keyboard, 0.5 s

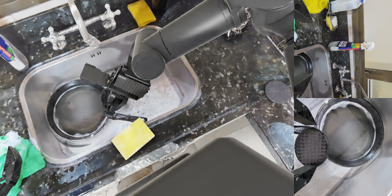R -131 710 256, -37 92 10, 27 0 96, 92. L -380 506 61, -19 29 94, 98 -1 20, 108. Camera 821, 0 94 34, 100 0 0

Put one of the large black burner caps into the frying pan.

R> a70 f17 s10 i2 q1 j6 x13
